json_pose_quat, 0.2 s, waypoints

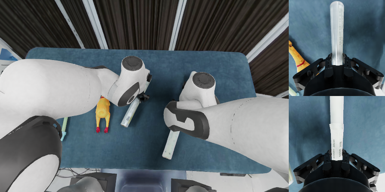R 402 -171 77, 0 1 -100, -30 -95 0, 37. L 457 59 72, 1 1 -100, -35 -94 -1, 34. Camera 148 -12 850, 39 4 -92, 7 -100 -1
{"right": {"position": [0.402, -0.171, 0.077], "rotation": [0.002, -0.988, 0.154, 0.002], "gripper": 0.037}, "left": {"position": [0.457, 0.059, 0.072], "rotation": [0.004, -0.984, 0.177, -0.002], "gripper": 0.034}}

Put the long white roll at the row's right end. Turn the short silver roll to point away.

{"right": {"position": [0.403, -0.172, 0.077], "rotation": [0.001, -0.988, 0.157, 0.002], "gripper": 0.000}, "left": {"position": [0.455, 0.059, 0.076], "rotation": [-0.002, -0.984, 0.176, 0.002], "gripper": 0.000}}
